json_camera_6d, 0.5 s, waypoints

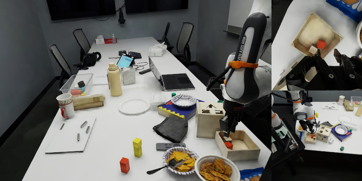R 400 177 781, 10 91 41, -81 31 -50, 44. Camera 625, -8 -90 -42
{"arm": {"position": [0.400, 0.177, 0.781], "rotation": [0.578, 0.284, -0.765, -0.810, 0.309, -0.498], "gripper": 0.044}}

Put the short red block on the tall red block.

{"arm": {"position": [0.419, 0.226, 0.803], "rotation": [0.580, 0.296, -0.759, -0.810, 0.309, -0.499], "gripper": 0.044}}
